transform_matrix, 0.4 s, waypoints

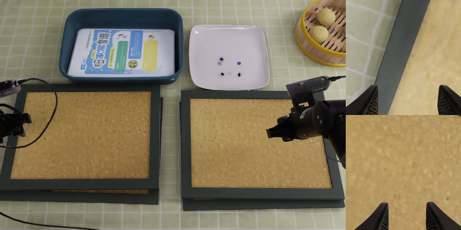R 308 -270 135, 29 5 -96, 27 -96 3, 30. L 297 405 81, 12 4 -99, 34 -94 0, 47. Camera 3 -7 866, 41 1 -91, 2 -100 0
right matrix: 0.919 0.268 0.289 0.308 0.266 -0.963 0.048 -0.270 0.291 0.033 -0.956 0.135; gripper: 0.030
left matrix: 0.931 0.345 0.116 0.297 0.342 -0.939 0.043 0.405 0.124 0.000 -0.992 0.081; gripper: 0.047

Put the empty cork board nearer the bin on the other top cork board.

right matrix: 0.978 0.074 0.195 0.272 0.072 -0.997 0.018 -0.295 0.196 -0.004 -0.981 0.129
left matrix: 0.988 0.140 0.067 0.313 0.139 -0.990 0.019 0.418 0.069 -0.010 -0.998 0.070; gripper: 0.048
